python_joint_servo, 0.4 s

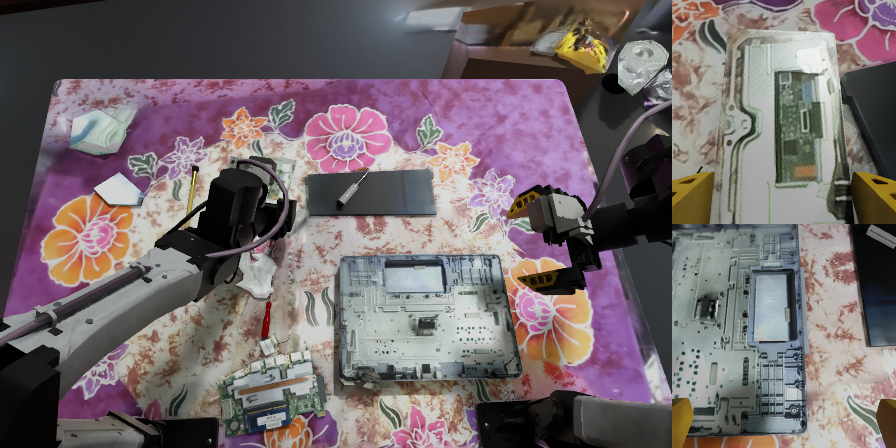R joints -17 93 71 -82 -43 -109, 259 -270 154, 3 71 -71, 100 -5 -1, 93. L joints -28 99 50 3 -8 -11, 396 131 57, 68 -19 -71, -24 -97 3, 67. Camera 112 15 672, 35 -2 -94, -5 -100 0
right.servo_j([-0.289, 1.618, 1.238, -1.436, -0.747, -1.898])
right.gripper.move(0.093)
left.servo_j([-0.483, 1.732, 0.871, 0.059, -0.141, -0.192])
left.gripper.move(0.067)

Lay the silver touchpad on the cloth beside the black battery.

right.gripper.move(0.094)
left.servo_j([-0.503, 1.824, 0.828, 0.119, -0.210, -0.248])
left.gripper.move(0.052)
